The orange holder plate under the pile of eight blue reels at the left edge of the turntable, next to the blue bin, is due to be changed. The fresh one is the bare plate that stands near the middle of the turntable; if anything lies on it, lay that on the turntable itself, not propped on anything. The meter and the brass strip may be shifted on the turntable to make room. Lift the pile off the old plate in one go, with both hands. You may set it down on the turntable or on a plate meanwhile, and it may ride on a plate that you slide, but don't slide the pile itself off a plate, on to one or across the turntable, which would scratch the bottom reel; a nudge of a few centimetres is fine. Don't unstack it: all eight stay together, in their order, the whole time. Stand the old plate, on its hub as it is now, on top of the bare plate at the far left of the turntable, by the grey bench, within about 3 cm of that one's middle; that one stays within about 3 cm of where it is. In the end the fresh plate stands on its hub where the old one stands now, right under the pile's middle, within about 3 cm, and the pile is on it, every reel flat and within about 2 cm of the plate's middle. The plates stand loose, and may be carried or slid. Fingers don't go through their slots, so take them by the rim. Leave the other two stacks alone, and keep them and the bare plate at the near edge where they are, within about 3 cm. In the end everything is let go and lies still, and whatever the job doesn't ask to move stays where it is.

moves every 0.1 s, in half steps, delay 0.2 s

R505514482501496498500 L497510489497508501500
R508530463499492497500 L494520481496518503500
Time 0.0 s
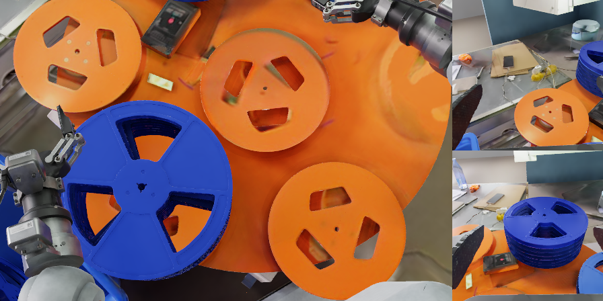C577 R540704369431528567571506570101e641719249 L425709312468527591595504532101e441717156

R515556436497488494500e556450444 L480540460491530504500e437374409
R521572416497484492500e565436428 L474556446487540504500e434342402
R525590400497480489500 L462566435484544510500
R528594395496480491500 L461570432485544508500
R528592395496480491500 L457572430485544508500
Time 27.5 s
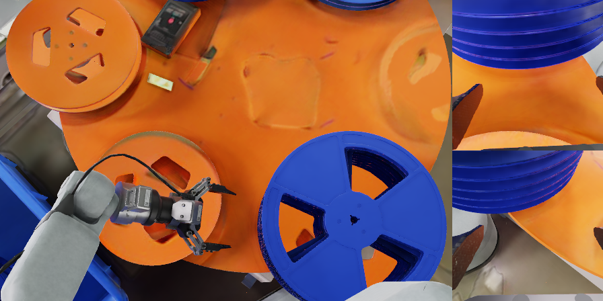C577 R614775292426567500498497600101e666675222 L512790279587549491488504401100e422704210

R484536426494512508500e464532431 L505504512
R489526447496508507500e465534446 L505504512
R495512484500506504500 L503502508
R500506496 L499500506
L499500506
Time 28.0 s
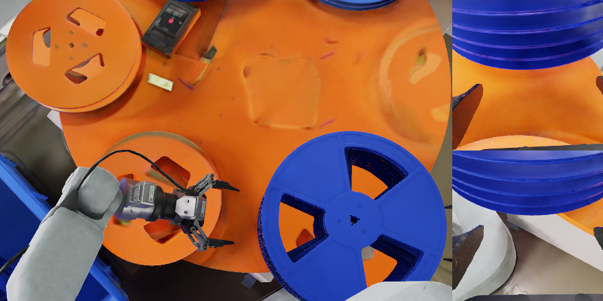C577 R609785269420560508512503599101e658681203 L514791282587549491488504401100e424705212

L499500506
L500500504
L500500504
L500500504
L500500504
L500500504
L500498504
L498498504
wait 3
R487512500 L513510500
R473524500 L529520497
R457534500 L548532491
R447542502e470552484 L556542488
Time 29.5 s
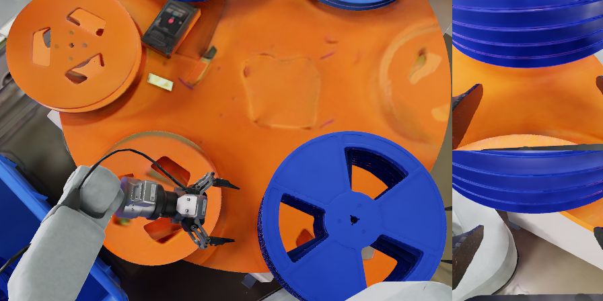C577 R608788268420560507512503599101e657683203 L515792283586550492488505401100e425706213

R449536503e468552483 L551538488
R458526507 L541530490
R468520506 L532522494
R470520505 L531520493
R480504503 L522502496
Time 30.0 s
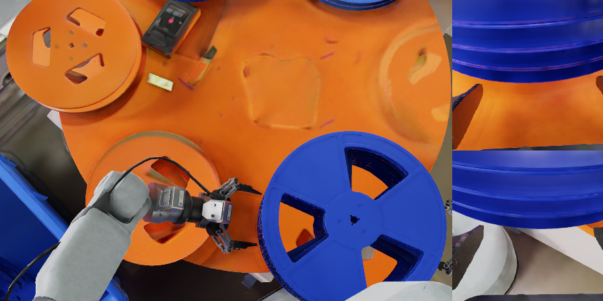C577 R598796268420560507512503599101e652692201 L526800281586550492488505401100e430711215

R488488505504500502500e489506487 L515486501499502497500
R494476503e491498482 L512468506
R491466504 L515456510503500495500
R485450508 L515438510504500493500
R481436510503498506500 L513426509504500493500
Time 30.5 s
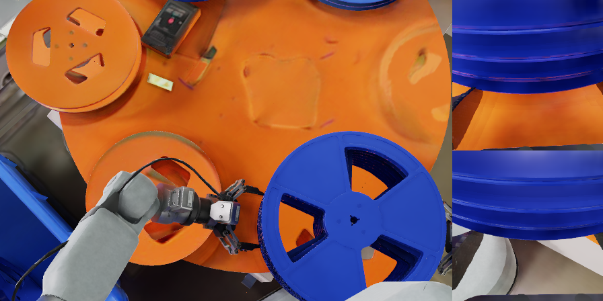C577 R595797269421560508512503599101e650694200 L529801280586550491487503401100e430712215

R459446519503492506500 L491434509504496493500
R439464527504488505500 L470448505504490493500
R414472534506484505500 L445468501503486495500
R403478540504482505500 L437476503503484495500
R392480543504480505500 L428480503503482495500
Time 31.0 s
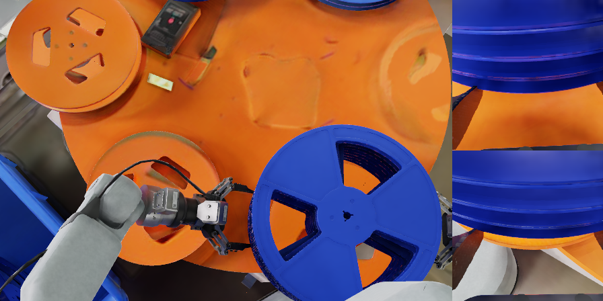C577 R589789271420560504507504600101e652692201 L521792280586550495492504400100e424707209

R384480545505480507500 L424480503504482493500
R379480545505480507500 L421480504503480495500
R379480545503478506500 L423482505503480495500
R378476544503478508500 L423482505503480495500
R377476542503478508500 L424482508503482495500
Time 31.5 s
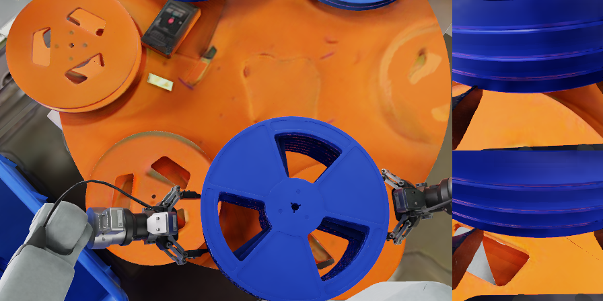C577 R569789280421561492493504600101e652702214 L500792279586550508507504400100e417701197

R378480540503480508500e471550602 L427482507503482495500e494492459
R376480539503478508500e464548608 L426482509505480496500e498494461
R374480538503478508500 L426482509505480494500
R374478538503478508500 L425482510505480494500
R372478537501480507500 L426482513505480496500
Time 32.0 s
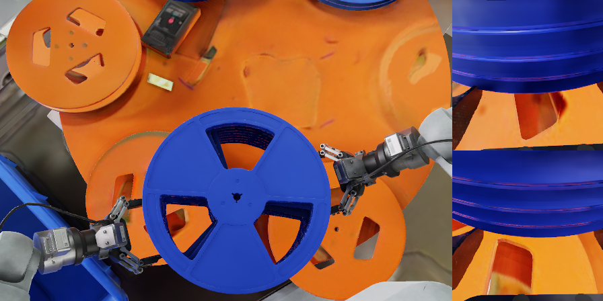C577 R543788291423560479476504597101e646715239 L476792278583551523524504403101e414697186

R369478535501480507500e420536605 L424482512505480496500
R372478535500480509500e418524606 L427482514505480496500
R375476532500480509500 L431484516505482496500
R390478526500482509500 L442484517505484496500e507510486
R399478520501486507500 L451486517506486497500e509514487
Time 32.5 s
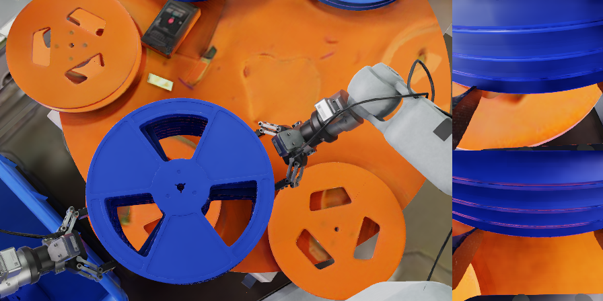C577 R517788301428560466459503591101e628725264 L453792276578550537541504409101e413693179

R418492514501488507500e441496562 L467496519506488497500
R430504509498490508500e450490557 L476508519506490497500
R456518502499494506500 L495518522505496496500
R471524494 L509524523505498496500
R481518493498500504500 L510518516
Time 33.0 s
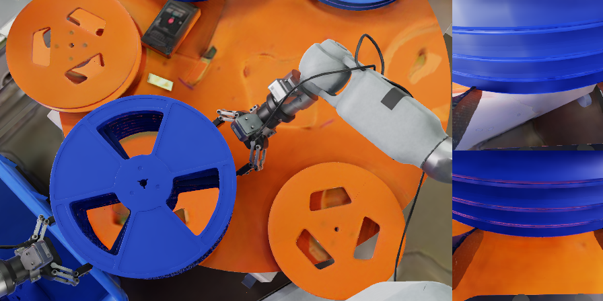C577 R498791308432560458449502586101e610726280 L438795275573550546551504414101e415696178

R486510493e494494512 L506516510504500497500
R488506496501498503500e501490516 L501512503501500498500
R503514499 L501512498498500499500e511518501
R514502507 L490500493e508510493
R522490514 L480488487
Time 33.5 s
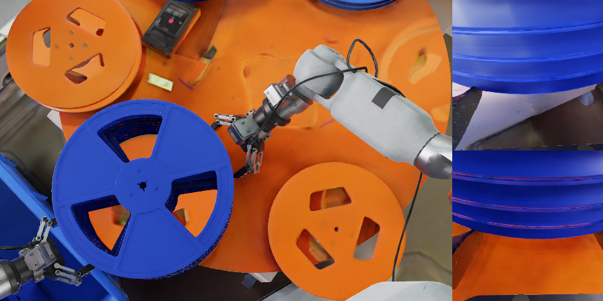C577 R497797307432559457448502586101e608726283 L437802275574550546551504414101e417700181

R535466523 L458470476
R543448529e545466521 L449456469
R542432531e553458528 L447438472
R536424526 L457426480
R520416513 L472416488
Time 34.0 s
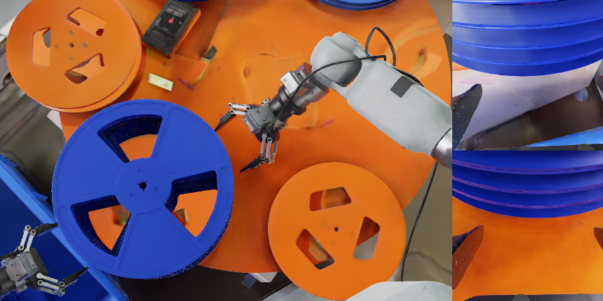C577 R506790313432559457449503586101e614721285 L430795270574550546551503414101e416697178

R512412511 L483414493
R504434505e530464520 L494434499
R499458502e523466521 L500458500
R500486496 L504482500
R497494496 L504492502
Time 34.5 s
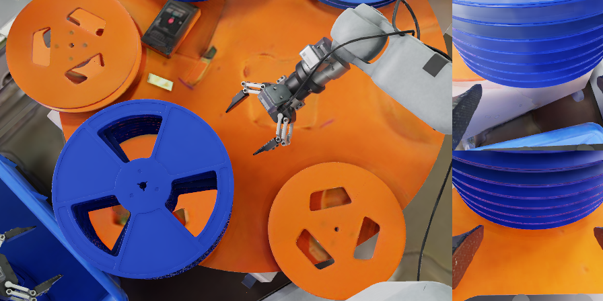C577 R511772316431559458449502586101e624713289 L423778267573550546552503414101e412687170

L503496504
L501496503
hold
hold
hold
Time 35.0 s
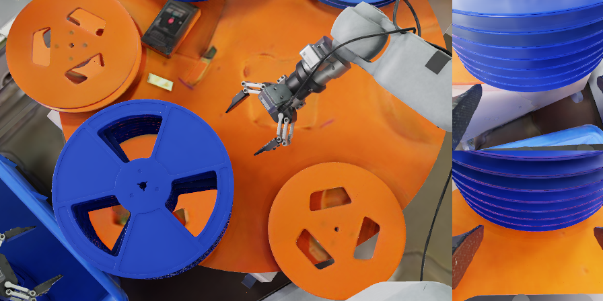C577 R511771316432559457448502586101e625711290 L424777266573550546551503414101e412686169

hold
hold
hold
hold
hold
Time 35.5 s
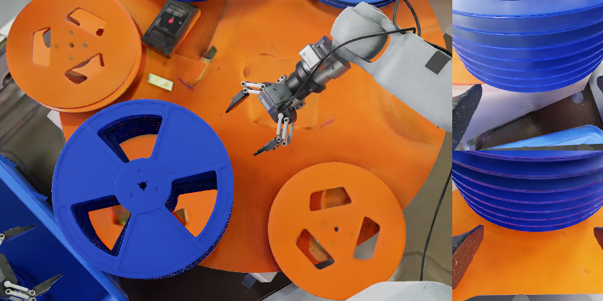C577 R510771316432559457448502586101e625711290 L424776267573550546551503414101e412686169

hold
hold
hold
hold
hold
